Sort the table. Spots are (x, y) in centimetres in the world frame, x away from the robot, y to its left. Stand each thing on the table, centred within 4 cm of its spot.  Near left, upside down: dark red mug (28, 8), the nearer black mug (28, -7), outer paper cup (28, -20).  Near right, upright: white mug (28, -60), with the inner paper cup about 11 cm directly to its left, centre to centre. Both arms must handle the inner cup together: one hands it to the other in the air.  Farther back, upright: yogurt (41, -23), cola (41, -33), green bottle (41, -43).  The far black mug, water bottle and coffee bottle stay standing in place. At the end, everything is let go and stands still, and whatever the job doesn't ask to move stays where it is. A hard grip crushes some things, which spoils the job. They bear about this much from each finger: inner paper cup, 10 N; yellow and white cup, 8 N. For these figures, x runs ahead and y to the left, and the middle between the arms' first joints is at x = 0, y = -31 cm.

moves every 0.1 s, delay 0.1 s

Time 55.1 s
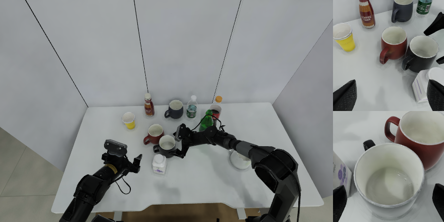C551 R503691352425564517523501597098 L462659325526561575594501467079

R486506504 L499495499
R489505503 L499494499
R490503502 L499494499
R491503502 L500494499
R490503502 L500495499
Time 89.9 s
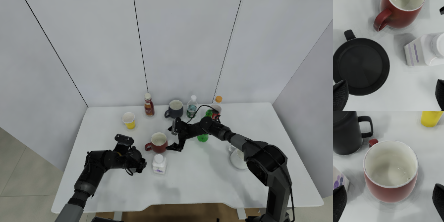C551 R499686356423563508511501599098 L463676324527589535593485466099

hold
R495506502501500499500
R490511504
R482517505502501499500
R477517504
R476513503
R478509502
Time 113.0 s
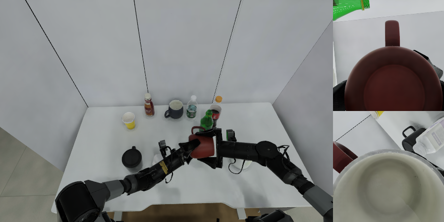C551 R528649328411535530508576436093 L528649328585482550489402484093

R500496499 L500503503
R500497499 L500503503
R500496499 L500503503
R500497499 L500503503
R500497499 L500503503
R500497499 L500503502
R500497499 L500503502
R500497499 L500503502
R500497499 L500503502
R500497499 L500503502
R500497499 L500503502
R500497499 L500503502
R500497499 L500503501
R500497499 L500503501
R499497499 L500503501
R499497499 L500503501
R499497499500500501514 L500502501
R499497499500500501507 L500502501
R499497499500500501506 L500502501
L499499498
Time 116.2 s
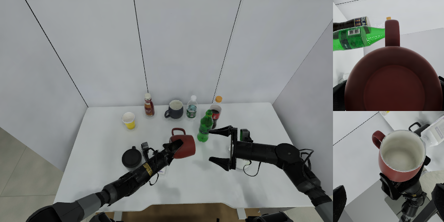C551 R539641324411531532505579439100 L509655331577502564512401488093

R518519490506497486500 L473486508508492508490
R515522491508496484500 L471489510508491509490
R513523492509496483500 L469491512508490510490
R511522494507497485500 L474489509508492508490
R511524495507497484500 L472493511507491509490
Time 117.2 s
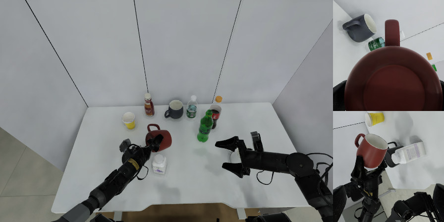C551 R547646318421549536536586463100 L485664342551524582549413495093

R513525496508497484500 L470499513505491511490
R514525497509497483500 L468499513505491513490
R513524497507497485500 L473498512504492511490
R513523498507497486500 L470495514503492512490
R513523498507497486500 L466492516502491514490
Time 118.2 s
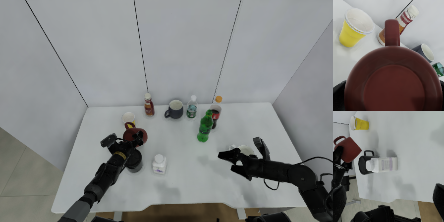C551 R553653315432559543560579486100 L458672350517546587577439517093

R506515501499500495500 L465486512498494514490
R505514501499500495500 L471485511499495512490
R505514501499500495500 L469489505497496513490
R505513502499500496500 L466493500494497515490
R505513502498501496500 L472492499496499512490
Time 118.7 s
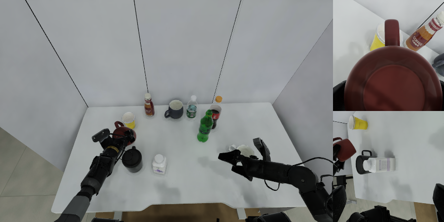C551 R554654314433560543562578488100 L445674352502558582585455529093

R505513502498501496500 L472495494494500512490
R505513502498501496500 L471498491493500512490
R505513502498501496500 L475496492495500510490
R505513502498501496500 L474498488493502510490
R505513502498501496500 L473500484491503511490
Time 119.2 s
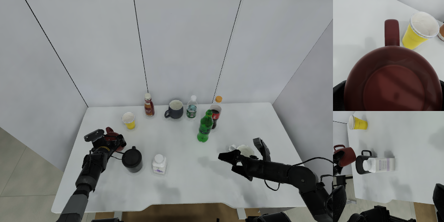C551 R554654314433560544562578488100 L434679346492571570590475536093

R505513502498501496500 L477498487493503509490
R505513502499500496500 L478501484492503508490
R504510501499500497500 L477503481491504508490
R502506501 L480502484492504507490
R502504501 L482509485493504506490
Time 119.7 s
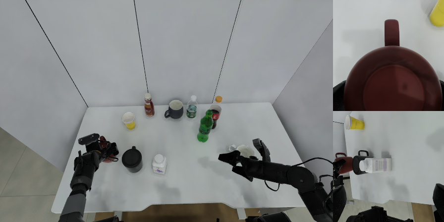C551 R554655314434561543563576488100 L425684337488583555593491535093

R502504501 L484515487494504505490
R502504501 L485516490495503505490
R502504500 L491518494498502503490
R502504500 L495515500
R502504501 L496512504504500503490
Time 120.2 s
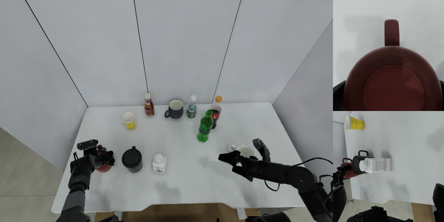C551 R554655314434561543563576488100 L420693331487589545595498531093

R502505501 L496507506505499503490
R502505501 L496504507505499502490
R502504500 L495503507505499502490
R502504500 L496502506505500502490
R502504501 L497502505504500502490
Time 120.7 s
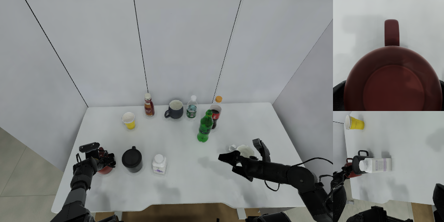C551 R554656314434562543563576488100 L420698331487588545595498531093

R502504501 L498504503503500502490
R502504501 L498507502
R502504501 L498509500
R502504500 L499508499
R502504500 L500508497
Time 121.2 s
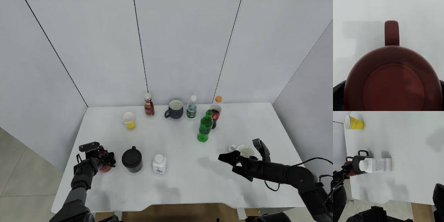C551 R554656314434562543564576488100 L419698333485586549595498531093

R502504501 L501508495
R502503501 L500508495
R502503501 L500508495
R501503501 L501508495
R501503501 L501508495
R502503501 L501508495
R502503501 L500508495
R501503500 L500508495
R501503500 L501508495
R501503500 L501508495
R501503501 L501508495
R501503500 L501511495
R502503501 L501513495
R502503501 L500513495
R501503500 L500511494
R501503500 L501510493
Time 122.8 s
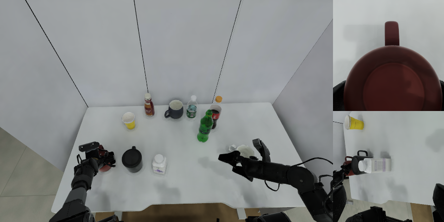C551 R555656314434562543564576488100 L418698334484585551595498532093

R501503500 L502510493
R501503500 L502511493
R501503500 L502511493
R501503500 L501511493
R501503500 L501510493
R501503500 L501510493
R501503500 L501510493
R501503501 L502510493
R501503501 L502510493
R502503501 L502510493
R502503501 L501511493497500500514
R501503500 L501511493497500500507
R501503500 L501510493497500500506
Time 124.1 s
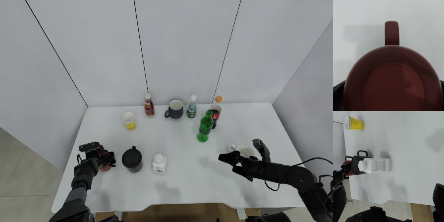C551 R555656314434562543564576488100 L419699334485585550595498531096

R501503500 L500504496
R501503500 L500502497
R501503500 L500502497
R501503500 L500502497
R501502500 L500501497
L501494493
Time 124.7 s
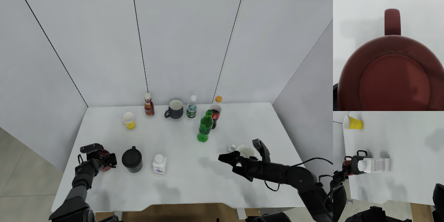C551 R555656314435562543564576488100 L419701333485587548595498531099

L502485489
L504475484
L505469480
L511463479500501500500
L515458478500502500500
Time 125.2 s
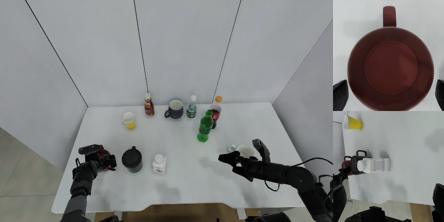C551 R555656314435562543564576488100 L421694328486587548595499530099

L526464483499505499483
L534472488498508499483
L538478492498509499491
L539481494498509499500
L540483495499509499500
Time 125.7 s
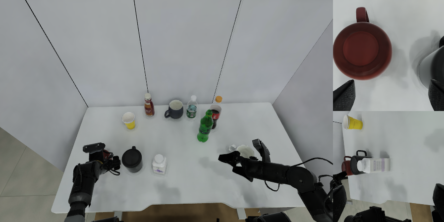C551 R555656314435562543564576488100 L433683323492588546598498520083

L540484496499509499500
L541485497499509499500
L541485497500508499500
L540486497499508499500
L540488497499508499500
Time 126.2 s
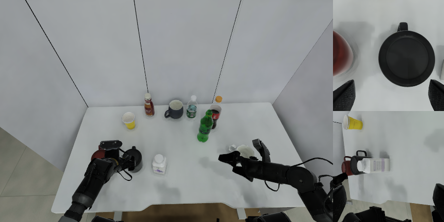C551 R555656314435562543564576488100 L451677323502589546600496505083

L540490496499508500500
L541492496499508500500
L541493497499507501500
L541494497500507501500
L537496498500506502500
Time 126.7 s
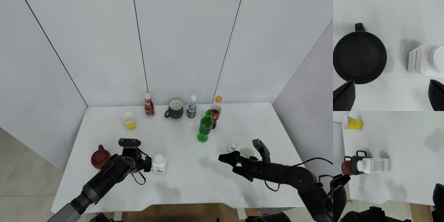C551 R555656314435562543564576488099 L469674322509590543599495491083

L531500499500505502500
L525502501501503502500
L520503502501503502500
L517502503
L512500503
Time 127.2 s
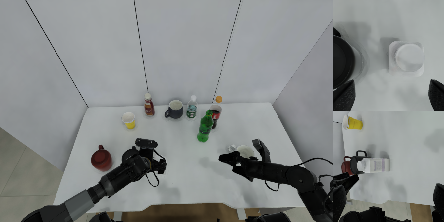C551 R555656314435562543564576488099 L481676321508591540599498484083

L510500504502501500500
L509501505
L509501506502501500500
L509501505502501500500
L509501505503501500500
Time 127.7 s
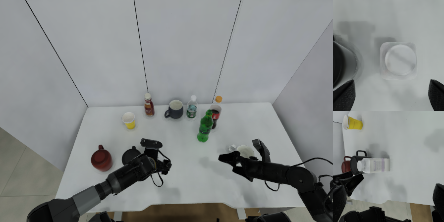C551 R555656314435562543564576488099 L484679322507592540598500483083

L509501505503502500500
L507499505
L505497504
L503496504
L503496503
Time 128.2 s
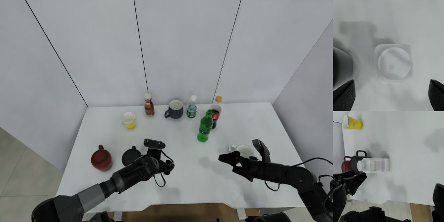C551 R555656314435562543564576488099 L486680322506591540598501481083

L503496503
L503496503
L502496503
L502496503
L502496503
L502496503
L502497502
L501497502
L501497502
L501497502
L501497502
L501497502
L501498502
L501498502
L501498501
hold
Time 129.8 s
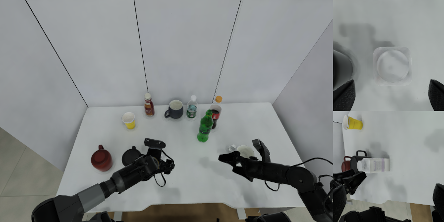C551 R555656314435562543564576488099 L487679323507591541598501481083

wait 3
L502505504
L503512506
L503520510
L502526510
L499526509
L498523507
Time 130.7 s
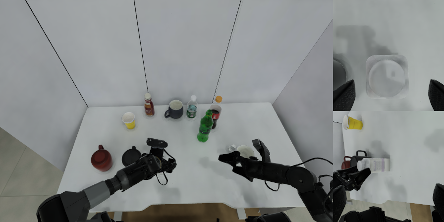C551 R555656314435562543564576488099 L489684326509590542598500480083

L498519506
L498517505
L497515503
L496513502
L496513502
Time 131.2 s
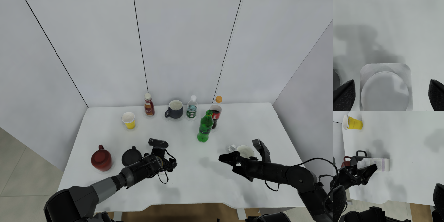C551 R555656314435562543564576488099 L490689329509590543598500480083

L496513502
L496514502
L496511501
L495508500
L495506499499499501462
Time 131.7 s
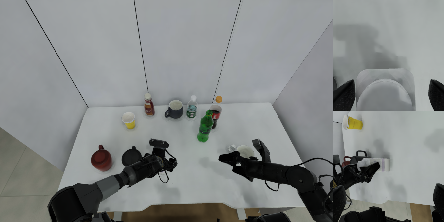C551 R555656314435562543564576488099 L490692330509590543598500480083

L495506498499499501462
L495506498499499501476
L495506497499499501490
L495506497499499501490
L496506497499499501490
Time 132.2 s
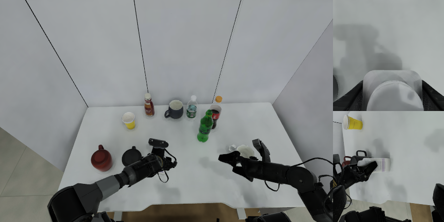C551 R555656314435562543564576488099 L490692331509590543598500481055

L496506497
L496506497
L496506497
L496506497
L496506497
L496505497
L496505498
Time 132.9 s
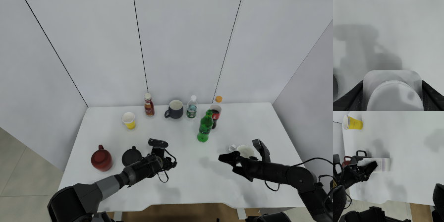C551 R555656314435562543564576488099 L490692331509590543598499481055

L497505498
L497505498
L497505498
L497505498
L497505498
L497504498
L497504498
L497504498
L497505497
R501501507502499498488 L497496497
R502501514505497497488 L497487497
R504501525509494494494 L497473499
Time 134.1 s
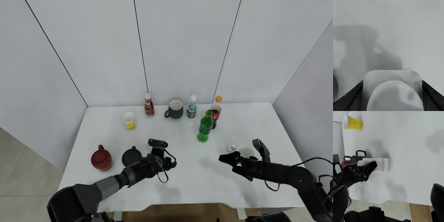C551 R555657315435563543565575489091 L490692331509590544598499481055

R505499533512493493500 L498459501
R503496527510494496500 L500460503
R503496528511494496500 L507465519503501496490
R504496530511493496500 L511473533504502495490
R505496535513493495500 L513476543504503495490
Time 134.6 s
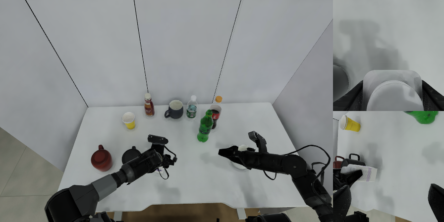C551 R557659324437563545572569504088 L489685332506591540598502481055

R506496536514493494500 L514480547504503496490
R506497536514492494500 L515482548504504496490
R507497536514492494500 L515482549504504496490
R504496526510494497500 L513482536504503496490
R505498527510495497500 L512481537505503496490
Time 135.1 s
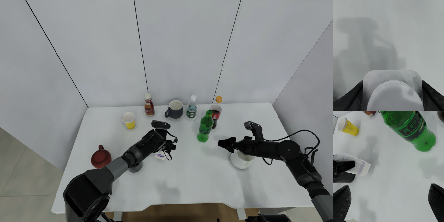C551 R559660337437562547576560523088 L491685348507592539597502478055

R506497530512494496500 L511481541504504496490
R507498534513493495500 L512481546504504496490
R509499540516491494500 L510488546504504496490
R510500543518490493500 L509494542504504497490
R508499534514492495500 L507494530503503497490
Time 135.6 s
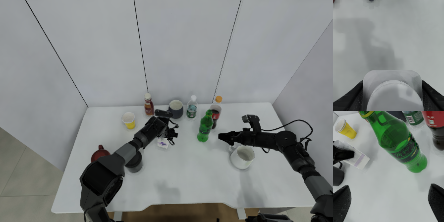C551 R562662349436559549577550541088 L494686364510591540596501473055

R508500535515492495500 L507498519504502497490
R509500539516491494500 L507501512505501496490
R508500532514493496500 L507497510505501495490
R509501533515493495500 L507497508505501496490
R510502536517492495500 L506497507505500496490
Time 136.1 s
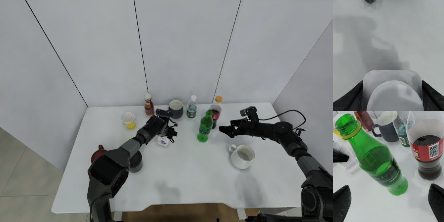C551 R565664362434555552574534558088 L494692368510591539596501472055

R508500530514494496500 L505497506504500497490
R509501529514494496500 L504499505503500497490
R508501527513493496500 L503501505
R508501526513493496500 L503502504
R506502522512494498500 L503502504
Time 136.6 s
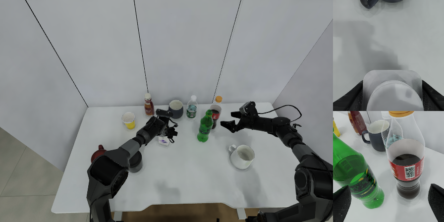C551 R569667374433550555570516570088 L495692369512590542596500471055

R504501518510495499500 L503502503
R502500515509495499500 L502501503
R501498513507496500500 L502501503
R500497509505497500500 L502501502
R500497508505497501500 L502501502
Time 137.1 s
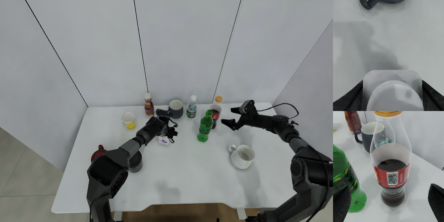C551 R571670380432546557566504575088 L495692370513590542596500471055

R500497508505497501500 L502502503
R501498509505497501500 L502501503
R501498510505497501500 L502501502
R500497507504498501500 L502501502
R499496505503499501500 L502501502
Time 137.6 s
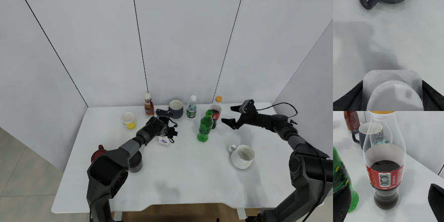C551 R572671383431545557563499578088 L495692370513590542596500471055

R498495503 L502502503
R498495502 L502501503
R498495502 L502501502
R498495502 L502502502
R498495502 L502502502
R498495502 L502501502
R498496502 L502501502
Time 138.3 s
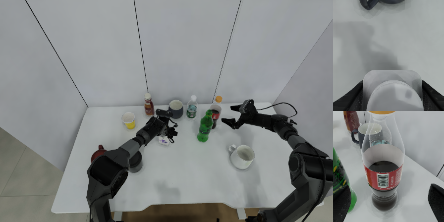C551 R572671383431544557563498578088 L495692370513590542596500471055

R498497501 L502502503
R498499500 L502502503
L502501502
L502501502
L502501502
L502501503
R492501502 L502501503500500499528
R486502505499499501500 L502501503500500499528
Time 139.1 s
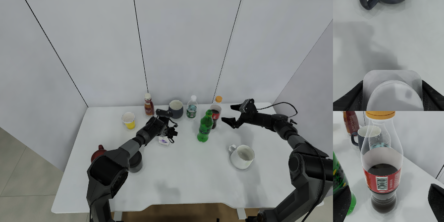C551 R572670384430543558563498578088 L495693370513590542596500471059

R477506511 L502500502500500499518
R473510516 L502495502
R474512518 L503493503
R478512519 L503493503
R484509516 L501485499
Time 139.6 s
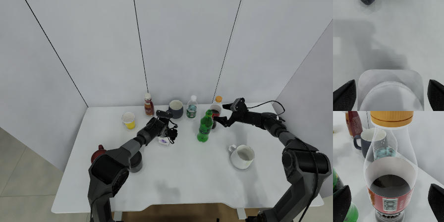C551 R563673388429542556561499579088 L494695369512590541596500471081

R488507513 L500477495
R494504508 L497465489
R497502505 L495454484
R500501503 L497463486
R500500502501501500461 L495463483
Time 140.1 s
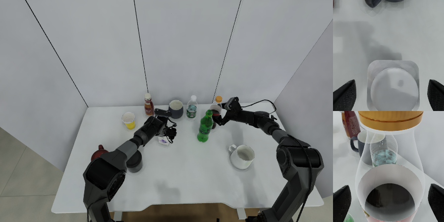C551 R559676391429542556562500579088 L493688367512590542596501472081

R500500501501501500461 L493460480502500498500
R500500501501501500476 L491460479502500498500
R500501501500500499490 L485463475503500497500
R500501500500500499490 L480467473504500497500
R500501500500501499490 L476469471504500497500
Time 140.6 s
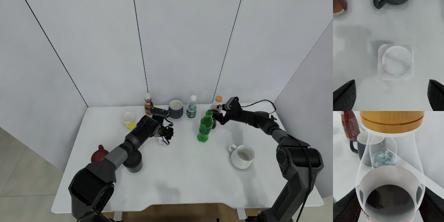C551 R559675392429542556562500578061 L489676359513589544596500472081

L474470471505500496500
L472471472505500496500
L475474474505500496500
L479476477505500497500
L483479480504500497500
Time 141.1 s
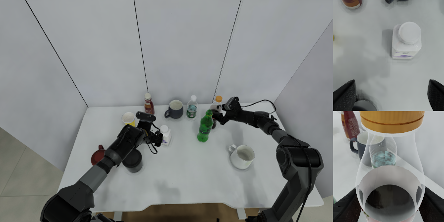C551 R559675392429542557562500578061 L478668348515586549596499472081

L485482484504500497500
L488484486503500497500
L492487489502500498500
L494488491
L494489491502500498500
